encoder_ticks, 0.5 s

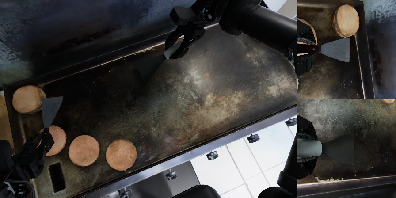R joints -117 -39 136 -65 -63 -2 68, 562 -215 100, -3 52 -85, 100 6 0, 31. L joints -104 103 -98 -136 108 43 25, 423 316 104, 68 -21 -70, -26 -96 3, 19. Camera 214 9 805, 27 -11 -96, -36 -93 0
721,1601,3595,1303,1326,2022,2817,31,870,3223,928,497,3272,2534,2337,19

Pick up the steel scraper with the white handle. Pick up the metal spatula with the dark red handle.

761,1585,3584,1321,1310,1980,2812,0,893,3194,880,507,3173,2464,2260,0
